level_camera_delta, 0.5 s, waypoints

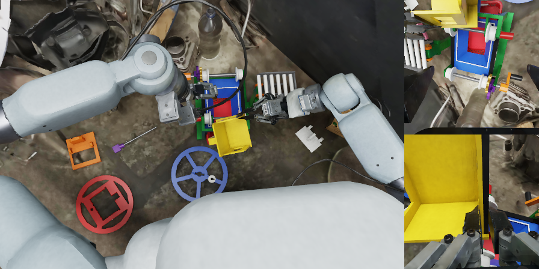R 112 951 269, -83 55 -5, -23 -26 94, 9. L -8 846 276, 31 95 8, -94 32 -14, 96. Camera 1194, 0 98 22, 100 0 0

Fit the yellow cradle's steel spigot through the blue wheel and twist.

R451480517501499501491 L500500501500500500499
